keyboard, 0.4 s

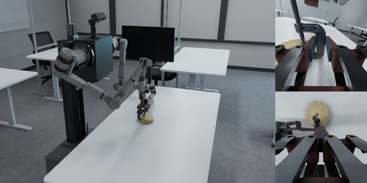R 35 732 1738, 1 100 -1, -34 0 -94, 0. L 16 804 1766, -37 12 -92, -92 -19 34, 21. Camera 865, 0 34 94, 100 0 0

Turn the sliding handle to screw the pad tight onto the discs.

R> d6 f1 w21 L> x21
